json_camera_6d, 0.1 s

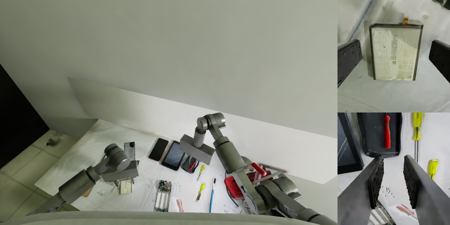R 134 276 875, -1 73 69, 83 39 -40, 22. L -237 381 875, -1 72 69, 98 -13 15, 77. Base. Camera 904, 1 -73 -69
{"right": {"position": [0.134, 0.276, 0.875], "rotation": [0.559, -0.565, 0.607, 0.829, 0.388, -0.402], "gripper": 0.022}, "left": {"position": [-0.237, 0.381, 0.875], "rotation": [-0.194, -0.681, 0.706, 0.981, -0.126, 0.148], "gripper": 0.077}, "base": [0.000, 0.000, 0.000]}

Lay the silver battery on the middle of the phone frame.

{"right": {"position": [0.134, 0.276, 0.875], "rotation": [0.558, -0.566, 0.607, 0.830, 0.388, -0.401], "gripper": 0.021}, "left": {"position": [-0.235, 0.384, 0.876], "rotation": [-0.191, -0.682, 0.706, 0.982, -0.127, 0.143], "gripper": 0.076}, "base": [0.000, 0.000, 0.000]}
